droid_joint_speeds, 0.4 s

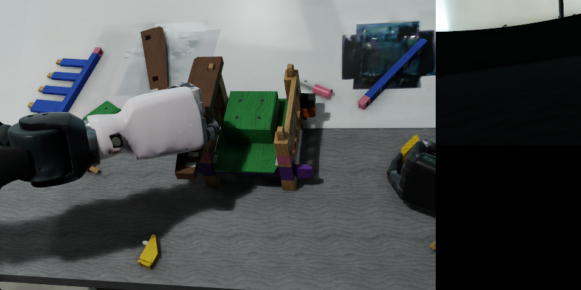R joints -32 -39 43 44 -115 18 -67, 494 -235 12, 92 29 -25, -27 96 12, 21, tips 2 90 173, 5 135 184, -7 91 119, -28 92 121, -46 95 119. L joints -64 45 -78 -15 81 -2 -11, 467 51 118, 71 0 -71, 0 -100 0, 34, tips 14 101 164, 16 159 170, 22 103 108, 41 105 108, 58 110 105. Camera -27 -184 720, 58 25 -77, 16 -97 -19

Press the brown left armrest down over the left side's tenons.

[0.02, 0.02, -0.07, 0.00, -0.06, -0.02, -0.01, 1.00, 0.000, 0.000, 0.000, 0.000, 0.000, 0.000, 0.000, 0.000, 0.000, 0.000, 0.000, 0.000, 0.000, 0.000, 0.000, 0.00, 0.00, 0.00, 0.00, 0.00, 0.00, 0.00, 1.00, 0.000, 0.000, 0.000, 0.000, 0.000, 0.000, 0.000, 0.000, 0.000, 0.000, 0.000, 0.000, 0.000, 0.000, 0.000]
